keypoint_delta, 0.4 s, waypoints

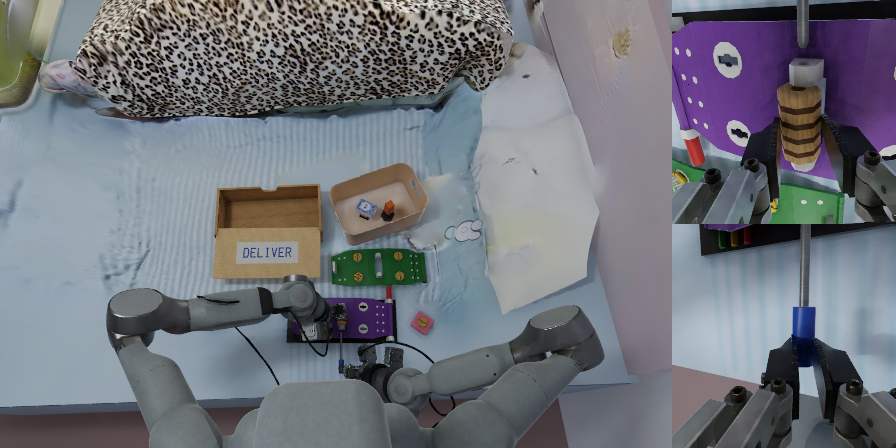R 6 1353 152, -49 85 21, 87 50 -1, 13. L 2 1353 304, 37 92 12, -93 37 -2, 26. Camera 1418, -1 91 40, 100 1 0

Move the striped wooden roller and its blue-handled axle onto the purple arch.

R499499501511506501488493501 L498504493527489510479507508
